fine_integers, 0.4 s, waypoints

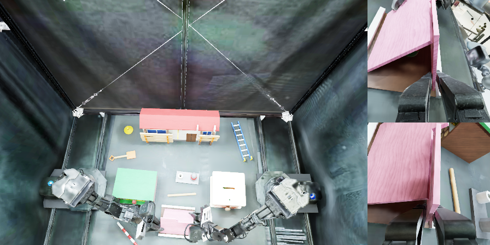R -110 -49 41, 40 68 -61, 83 1 56, 3. L -169 82 40, -26 -89 -37, -88 5 48, 4. Camera -216 4 1238, 43 -1 -90, 2 -100 2
-11017,-4892,4135,-16760,-21525,-13259,296,-16897,8193,3997,15786,-12070,4896,376

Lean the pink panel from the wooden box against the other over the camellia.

-10959,-4960,4012,-16772,-21607,-13331,0,-16916,8248,4029,15826,-11792,4571,0
